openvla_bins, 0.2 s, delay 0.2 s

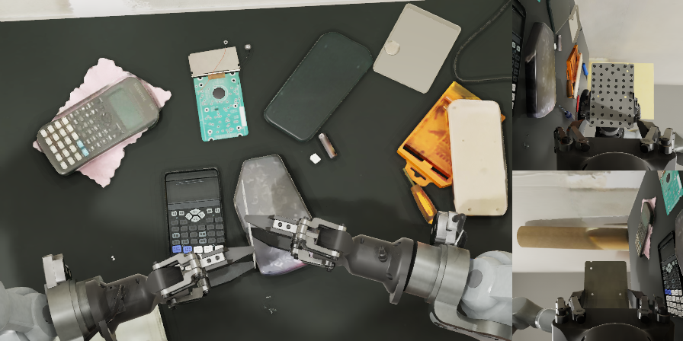R -4 67 979, -96 -26 8, 1 29 96, 65. L -10 106 967, 95 -31 10, -1 -33 -94, 78. Camera 1092, 0 -29 -96

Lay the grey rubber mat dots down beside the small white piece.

144 127 134 135 154 115 164 109 134 126 128 128 128 222
